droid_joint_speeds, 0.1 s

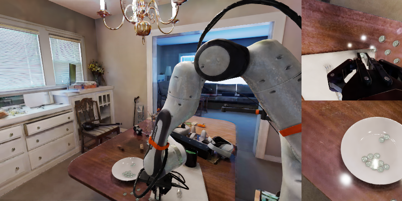R joints 15 33 -9 -137 24 171 53, 472 16 16, 1 0 -100, 94 34 1, 18. Camera 123 515 621, 61 -77 -20, -78 -62 0

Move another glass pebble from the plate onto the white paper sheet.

[0.13, -0.18, -0.14, -0.07, -0.06, -0.14, 0.06, 0.63]
